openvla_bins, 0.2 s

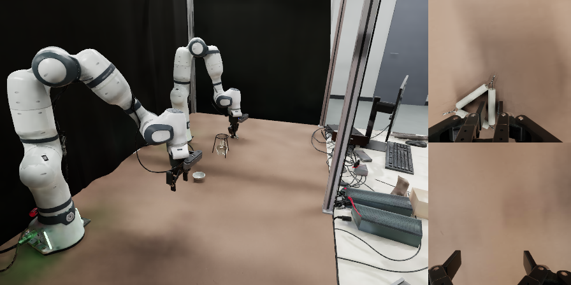R -155 194 1194, 0 92 40, -47 35 -81, 88. L 144 -49 1992, 0 92 40, -52 34 -78, 23. Camera 767, 0 -92 -40

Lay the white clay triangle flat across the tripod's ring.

128 128 128 128 128 128 255 127 126 127 128 129 128 1
